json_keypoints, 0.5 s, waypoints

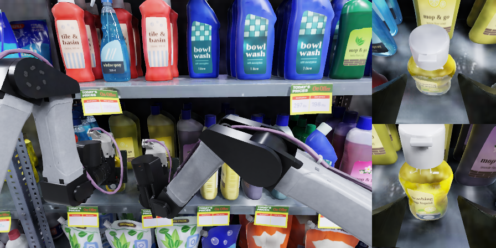R 434 127 -316, 99 6 -12, 6 -100 3, 86. L 431 293 -300, 96 8 -26, 8 -100 0, 86. Camera -143 5 76, 94 5 -33, 4 -100 -2
{"right": {"points": [315.1, 119.8, -301.7, 430.8, 179.6, -318.1, 437.3, 73.5, -314.6]}, "left": {"points": [315.6, 283.0, -269.8, 435.7, 239.8, -300.5, 426.8, 345.8, -300.4]}}

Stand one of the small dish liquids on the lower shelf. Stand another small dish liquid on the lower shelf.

{"right": {"points": [257.4, 113.2, -287.8, 373.0, 174.2, -301.5, 380.1, 67.5, -298.6]}, "left": {"points": [256.5, 280.3, -261.5, 375.7, 236.5, -294.8, 367.2, 343.1, -293.9]}}
